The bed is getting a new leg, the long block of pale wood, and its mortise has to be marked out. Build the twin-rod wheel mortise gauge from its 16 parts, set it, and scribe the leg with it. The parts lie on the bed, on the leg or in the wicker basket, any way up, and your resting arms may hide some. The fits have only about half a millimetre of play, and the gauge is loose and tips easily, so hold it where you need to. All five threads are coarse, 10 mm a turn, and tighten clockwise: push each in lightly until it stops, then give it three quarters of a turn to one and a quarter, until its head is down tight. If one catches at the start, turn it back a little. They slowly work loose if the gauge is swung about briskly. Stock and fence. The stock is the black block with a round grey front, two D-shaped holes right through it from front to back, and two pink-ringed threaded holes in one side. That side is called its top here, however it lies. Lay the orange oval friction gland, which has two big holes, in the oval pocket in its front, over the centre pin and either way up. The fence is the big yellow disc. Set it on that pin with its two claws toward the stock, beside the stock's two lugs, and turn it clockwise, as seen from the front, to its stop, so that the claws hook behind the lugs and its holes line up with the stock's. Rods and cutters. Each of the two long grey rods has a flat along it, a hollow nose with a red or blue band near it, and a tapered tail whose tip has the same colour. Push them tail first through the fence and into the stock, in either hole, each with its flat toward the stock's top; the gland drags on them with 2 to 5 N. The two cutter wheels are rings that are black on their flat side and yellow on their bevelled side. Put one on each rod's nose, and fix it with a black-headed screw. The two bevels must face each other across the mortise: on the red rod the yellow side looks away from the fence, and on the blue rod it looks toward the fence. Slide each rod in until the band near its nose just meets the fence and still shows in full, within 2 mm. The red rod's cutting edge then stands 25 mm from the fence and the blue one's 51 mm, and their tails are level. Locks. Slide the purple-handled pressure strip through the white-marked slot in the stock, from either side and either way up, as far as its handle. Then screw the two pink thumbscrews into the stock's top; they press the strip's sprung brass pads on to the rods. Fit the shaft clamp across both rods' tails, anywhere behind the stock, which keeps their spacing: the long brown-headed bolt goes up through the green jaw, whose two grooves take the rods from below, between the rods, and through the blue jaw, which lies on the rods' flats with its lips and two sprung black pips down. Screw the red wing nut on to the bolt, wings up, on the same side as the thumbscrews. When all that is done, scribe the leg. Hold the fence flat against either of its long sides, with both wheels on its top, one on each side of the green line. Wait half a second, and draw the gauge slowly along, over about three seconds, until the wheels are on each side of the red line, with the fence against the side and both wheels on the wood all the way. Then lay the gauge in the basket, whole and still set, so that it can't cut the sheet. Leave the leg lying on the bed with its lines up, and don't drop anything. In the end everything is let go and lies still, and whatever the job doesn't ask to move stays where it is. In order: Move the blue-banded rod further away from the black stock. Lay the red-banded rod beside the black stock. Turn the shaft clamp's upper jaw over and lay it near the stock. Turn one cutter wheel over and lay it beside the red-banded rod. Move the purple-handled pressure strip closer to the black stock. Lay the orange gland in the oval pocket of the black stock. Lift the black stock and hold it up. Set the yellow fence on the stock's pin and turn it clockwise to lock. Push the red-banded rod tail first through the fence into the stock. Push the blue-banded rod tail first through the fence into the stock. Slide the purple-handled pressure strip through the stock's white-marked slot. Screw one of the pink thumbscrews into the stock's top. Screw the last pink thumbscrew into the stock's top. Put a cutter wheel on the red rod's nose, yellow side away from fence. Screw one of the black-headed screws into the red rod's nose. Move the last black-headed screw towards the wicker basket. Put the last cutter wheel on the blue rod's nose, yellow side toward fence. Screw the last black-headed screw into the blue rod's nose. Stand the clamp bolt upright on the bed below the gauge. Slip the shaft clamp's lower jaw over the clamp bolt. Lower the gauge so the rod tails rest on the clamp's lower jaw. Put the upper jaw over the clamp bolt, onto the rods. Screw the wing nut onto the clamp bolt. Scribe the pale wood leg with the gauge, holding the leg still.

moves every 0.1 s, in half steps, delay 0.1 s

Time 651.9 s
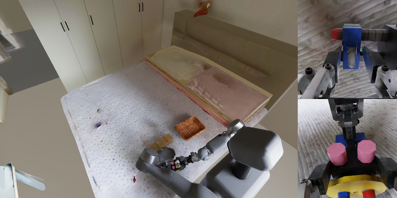C548 R549860371415550485482499598064e680766412 L534864369497600501598503517033e495720327

hold
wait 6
L500478500
L500458500
L494448501
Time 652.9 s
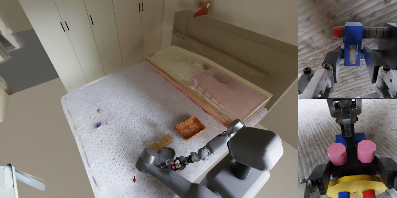C548 R549860371415550485482499598064e680766412 L534863368496600501598503517034e495719327

L490450496
L464468489506502499500
L442486483508504498500
L441498474504502500500
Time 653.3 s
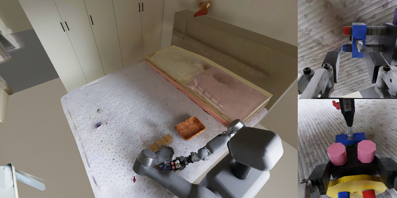C548 R549860371415550485482499598064e680766412 L529854368497600504599502516034e491711320

L441502474503504502500
L436506474504504500500
L427506473503502499500
L454504483
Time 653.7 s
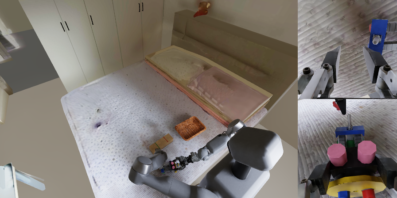C548 R549860371415550485482499598064e680766412 L516854364498600508599501512034e487709310

L452502486502502501500
L442504483502506501500e498480485
L425506476500504500500e499478483
L449502487
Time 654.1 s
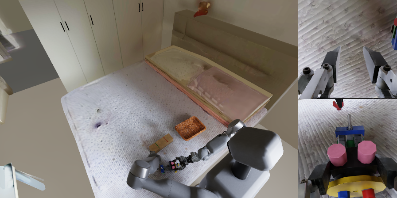C548 R549860371415550485482499598064e680766412 L506855360498600509600501509034e486707304

L447502486499502502500
L441504481
L423504475497504501500
L450502485e506482509
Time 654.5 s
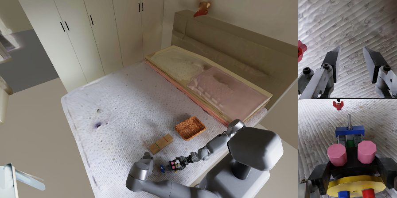C548 R549860371415550485482499598064e680766412 L495856357499600509600501506034e485706302

L451502488497502501500e508482517
L441502481494504501500
L421504476494504501500
L449502487
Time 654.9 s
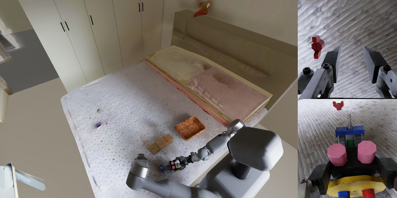C548 R549860371415550485482499598064e680766412 L484857353500600506600500502034e486704303

L454504487496500502500
L460508484493502500500e510496530
L455508486493502500500e513496536
L461504490
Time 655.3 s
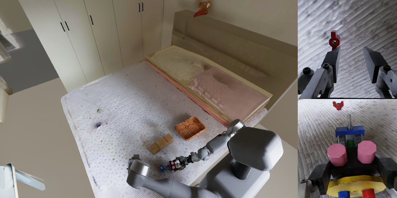C548 R549860371415550485482499598064e680766412 L475858351500600503600500501034e486704305

L467504489497502501500
L485504493
L490508496e510500525
L496512500e511502531
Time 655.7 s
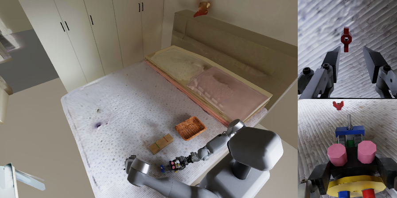C548 R549860371415550485482499598064e680766412 L470859349500600501600500500034e487705307

L492512495
L493512496
L497512498
L498512499
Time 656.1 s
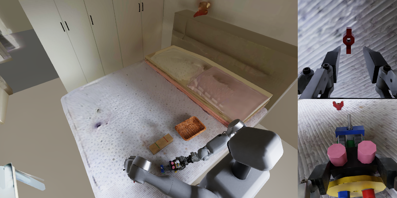C548 R549860371415550485482499598064e680766412 L468861348500600501600500500034e488706311

L497510501
L499506502e506502516
Le506498516
hold
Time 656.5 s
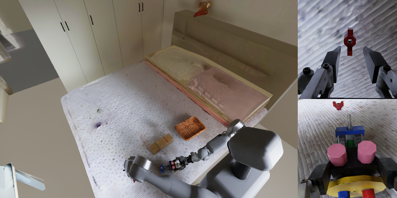C548 R549860371415550485482499598064e680766412 L468863348500600501600500500034e488707312

hold
hold
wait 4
L498518499
L497534501
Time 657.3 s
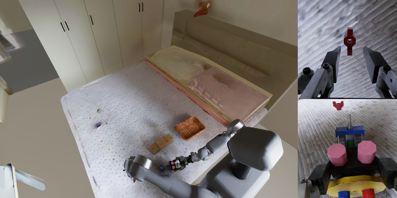C548 R549860371415550485482499598064e680766412 L468863348500600501600500500034e489708313

L501528498
L502522501
L500524504
L502526501
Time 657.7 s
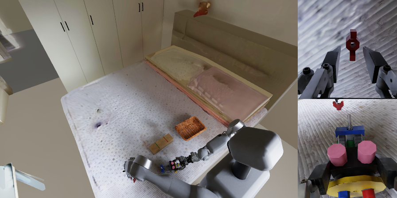C548 R549860371415550485482499598064e680766412 L467868348499600501600501500034e489712314

L502518501
L502514501
L503514502
L503514502
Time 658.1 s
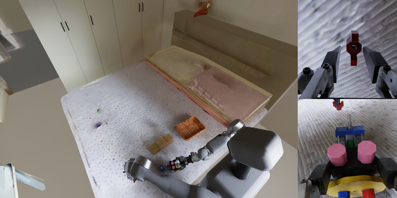C548 R549860371415550485482499598064e680766412 L467872348499600501600501500034e489715315

L502514504
L502512504
L503510502
L503506502500500500471
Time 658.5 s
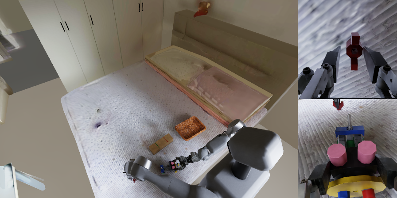C548 R549860371415550485482499598064e680766412 L467874348499600501600501500034e489717316

L503504502500500500471
L503502502500500500481
L502502501500500500485
L502502501500500500485
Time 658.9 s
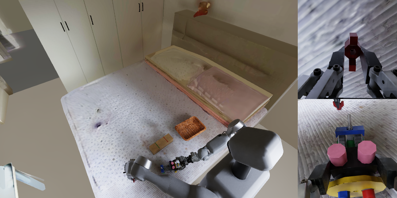C548 R549860371415550485482499598064e680766412 L467875348499600501600501500022e489718316

L503502502500500500485
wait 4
L503482499
L503464499
L502452504
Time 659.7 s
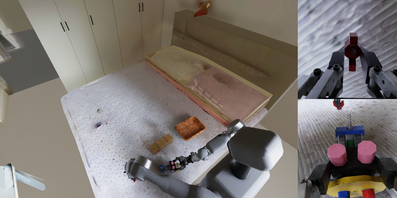C548 R549860371415550485482499598064e680766412 L468873349500600501600500499022e489716316

L507450504
L529460518503494499490
L546468532507490500490
L550478529507492500490
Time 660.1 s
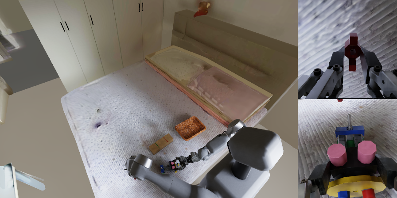C548 R549860371415550485482499598064e680766412 L471864352499600502600501503022e489708314

L552480530506492499490
L558480532504492498490
L562480537506492499490
L565478536506494499490
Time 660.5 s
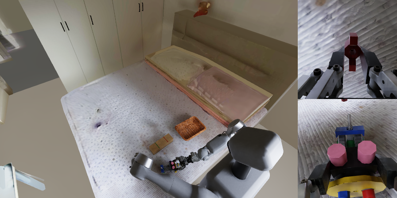C548 R549860371415550485482499598064e680766412 L481860359499600506600501510022e490705314

L568478531502494497490
L566478530502494497490
L566478527501494498490e505490503
L569478522501494498490
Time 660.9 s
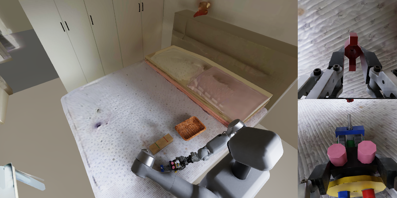C548 R549860371415550485482499598064e680766412 L494856365499600508599500515022e492702316

L570478523502496497490
L569476518499498497490
L570476513498498499490
L571476512498498499490
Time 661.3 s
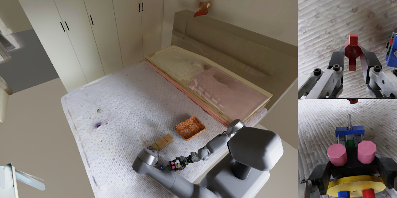C548 R549860371415550485482499598064e680766412 L507852369500600508598499519022e493700318

L572476505
L572474503496500500490
L569476499
L541484502
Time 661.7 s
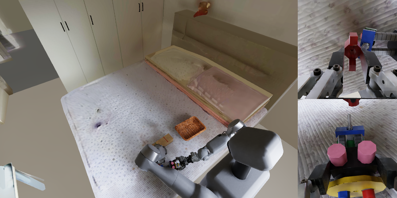C548 R549860371415550485482499598064e680766412 L522848370500600505598499521022e497697322

L533488497497504498490
L534488495e499506502
L538488496497504501490e497508501
L536492492
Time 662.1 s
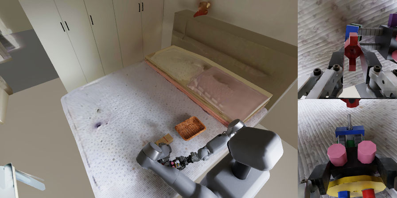C548 R549860371415550485482499598064e680766412 L528845370500600504598499519022e498696324

L528494494496502500490
L515496498
L509504501e488518493
L504508500e483524489
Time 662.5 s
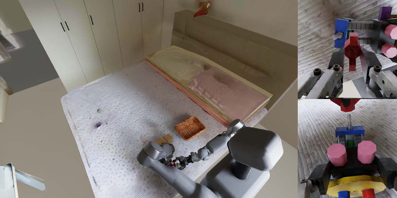C548 R549860371415550485482499598064e680766412 L534844368500600501598500518022e499697326

L508512498
L504510500
L502510501
L502510501
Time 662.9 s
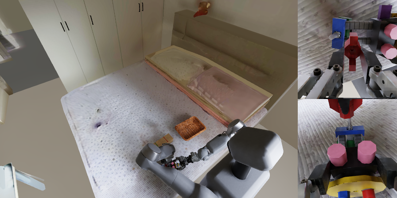C548 R549860371415550485482499598064e680766412 L535847368500600501598499518022e497701325

L502506501e491516492
Le489512491
hold
hold
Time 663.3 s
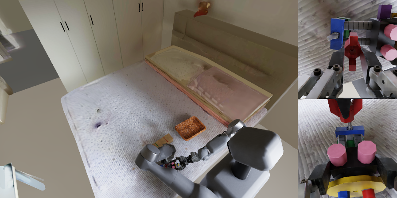C548 R549860371415550485482499598064e680766412 L536848368500600501598500518022e496703325

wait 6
R504502500
R506502502
R506502502
R508502503
R509502501501500498490
R509502501500500496490
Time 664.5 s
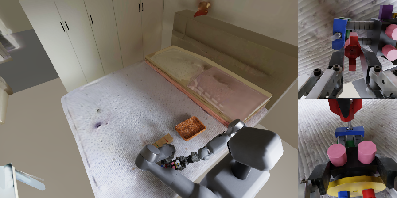C548 R550860371415550485482499598064e680766412 L535848368500600501598500518022e496703324

R507502500
R506502502500500496490
R507502500502500494490
R504500500
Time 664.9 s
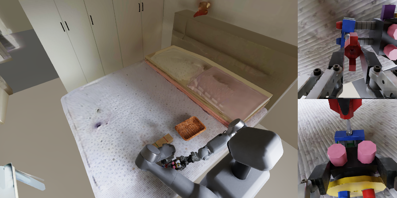C548 R550860371416553485482499598064e681765413 L535848368500600501598500518022e496703324

hold
hold
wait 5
R502498501
R499498497500504500490
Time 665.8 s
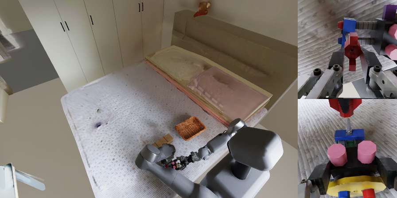C548 R551860371417554485482499598064e681765413 L535848368500600501598500518022e496703324

R499498494500510500490
R498498489498512499490
R496496483498512496490
R494496484498506499490
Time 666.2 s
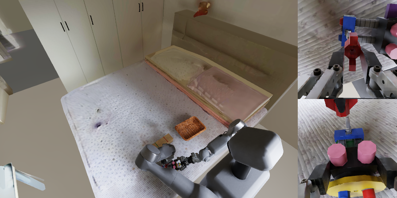C548 R551860372417555492489499599064e681766412 L535848368500600501598500518022e496703324

R490496486
R491498492
R493500493
R494502494
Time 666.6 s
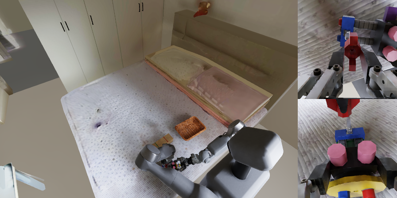C548 R551860371417556493491499600064e680767412 L535848368500600501598500518022e496703324

R497504493
R499506494
R499506494
R499506494
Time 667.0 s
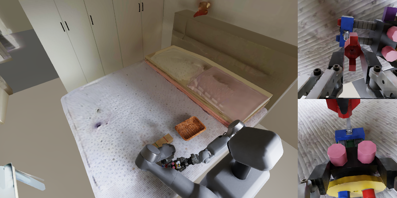C548 R550860371417555493491499600064e680768411 L535848368500600501598500518022e496703324

R500506496
R500506496
R500506496
R500506496
R500506496
R500506496
R500506496
R500506496
R500506496
R502506497 L497504501501500503490
R501504498 L492506502500500507490
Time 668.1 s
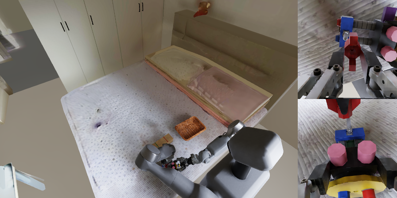C548 R550860371417555493491499600064e680768411 L535848368500600501598500518022e496703325

L493508500500500507490
R501502498 L496510500498500506490
L497508498e497516501
L501504498e493514496
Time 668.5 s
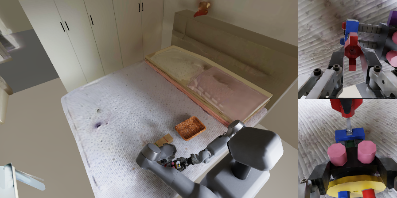C548 R550860371417555493491499600064e680768411 L533849369495600501598505518022e497704326

L503502499
hold
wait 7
L500502500499500497490
L500506500
